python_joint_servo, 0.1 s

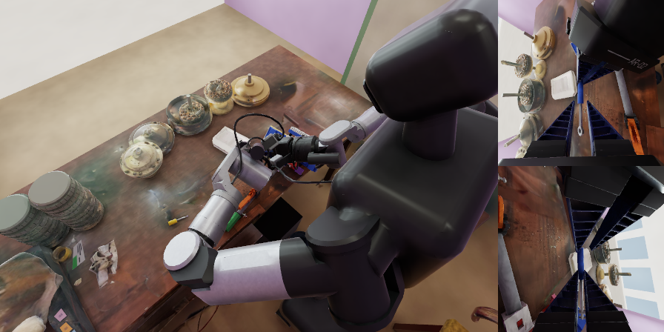R joints -34 -47 70 -119 25 54 -80, 416 -49 117, 78 41 -47, 56 -12 82, 12. L joints -53 51 -61 -115 41 49 109, 408 -1 141, 40 -55 -73, -87 3 -50, 26. Camera 49 386 910, 37 -39 -85, -72 -69 0
right.servo_j([-0.595, -0.820, 1.223, -2.075, 0.434, 0.941, -1.398])
right.gripper.move(0.012)
left.servo_j([-0.926, 0.884, -1.058, -2.009, 0.709, 0.861, 1.901])
left.gripper.move(0.026)

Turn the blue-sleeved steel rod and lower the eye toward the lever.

right.gripper.move(0.000)
left.servo_j([-0.927, 0.855, -1.067, -1.972, 0.697, 0.853, 1.906])
left.gripper.move(0.027)
